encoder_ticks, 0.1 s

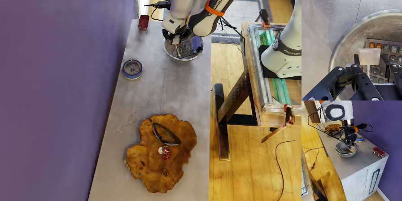R joints 20 22 -26 -143 6 164 -108, 463 -85 74, 1 -14 -99, -98 -18 2, 36. Camera 531 664 899, 3 -45 -89, -100 -8 0
2279,2295,1757,423,2113,3914,817,36

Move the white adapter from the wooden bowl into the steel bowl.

2250,2333,1785,435,2129,3953,797,0
